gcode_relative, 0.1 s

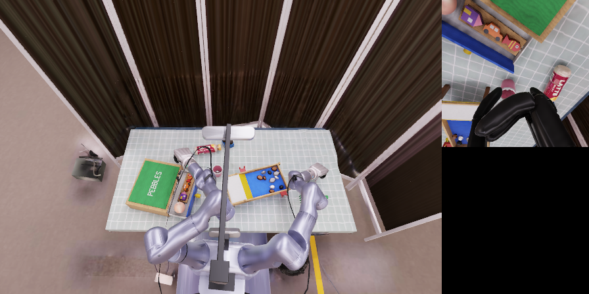R 477 -507 72, 23 22 -95, 69 -72 0, 90, tips -38 76 130, -48 151 136, -43 80 79, -55 82 65, -70 76 55. L 455 216 227, 11 -20 -97, 92 39 3, 40, tips 27 90 116, 51 119 138, 44 69 83, 55 73 67, 70 70 57. Camera -106 -2 1348, 51 3 -86, 4 -100 -1

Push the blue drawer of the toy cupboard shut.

T1 G91 G1 X0.2 Y-0.1 Z-2.5 A0.0 B0.0 C0.0 S94.3
T2 G91 G1 X0.0 Y0.0 Z0.0 A0.0 B0.0 C0.0 S46.3
